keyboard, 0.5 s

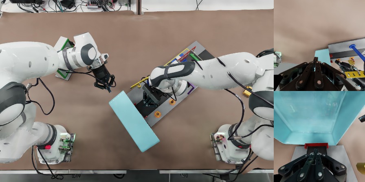R 40 976 257, -50 76 -41, -64 0 77, 0. L -171 909 334, 26 82 -50, 90 -2 43, 0. Camera 1045, -1 94 34, 100 1 0

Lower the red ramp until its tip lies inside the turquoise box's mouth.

R> a15 f13 s22 x1
